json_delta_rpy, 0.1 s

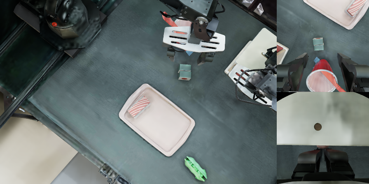R 156 -127 53, 25 -1 -97, -6 -100 0, 0. L 80 68 162, -7 -7 -100, -48 88 -3, 63. Camera -189 37 865, 16 11 -98, 61 -80 1

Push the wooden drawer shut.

{"right": {"grip": 0.01}, "left": {"position": {"x": -0.9, "y": -2.2, "z": -1.6}, "rotation": {"roll": -0.1, "pitch": -1.2, "yaw": 0.8}, "grip": 1.00}}
